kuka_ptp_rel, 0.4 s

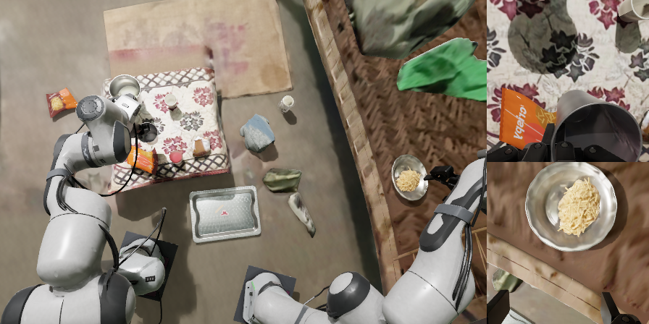R joints -17 15 -16 -69 4 83 -1, 536 -579 591, 0 0 -100, -52 -85 0, 85. L joints 20 -10 -1 -140 -10 131 -7, 450 405 327, 7 -11 -99, 53 -84 13, 6. Camera 289 115 1386, 17 -10 -98, 28 -95 15

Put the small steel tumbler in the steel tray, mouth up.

R: GRIP(85.9)
L: PTP_REL {A1 -4.61, A2 -3.97, A3 -1.98, A4 -3.54, A5 -0.88, A6 -1.12, A7 5.32}
L: GRIP(0.4)
